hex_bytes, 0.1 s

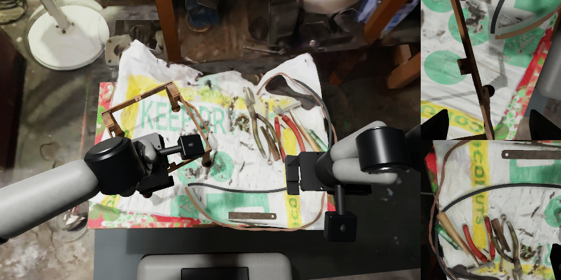R 199 560 132, 1 100 2, -100 1 1, 90. L -107 628 174, 13 99 5, 27 2 -96, 60. Camera 833, 0 93 37, 100 0 0

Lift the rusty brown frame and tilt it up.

80080080080080080002085C7D483D80D83579E6CF
